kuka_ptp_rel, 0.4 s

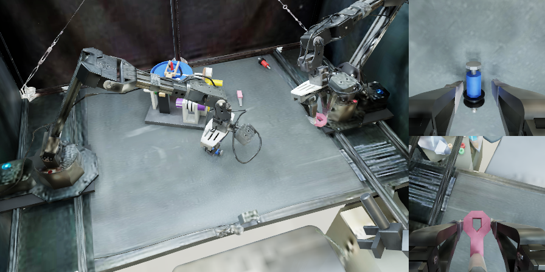R joints 16 -24 35 27 80 -92, -153 -278 187, -41 -14 -90, -25 97 -3, 39. L joints -6 33 -8 0 66 37, -50 -1 27, -1 2 -100, -71 70 2, 34. Camera -712 228 864, 64 -19 -74, -29 -96 0

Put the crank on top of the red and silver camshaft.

R: PTP_REL {A1 -8.77, A2 0.83, A3 -1.26, A4 -1.42, A5 -0.75, A6 2.57}
R: GRIP(0.0)
L: PTP_REL {A1 0.00, A2 -1.19, A3 -1.36, A4 -0.02, A5 2.60, A6 -0.02}
L: GRIP(33.7)
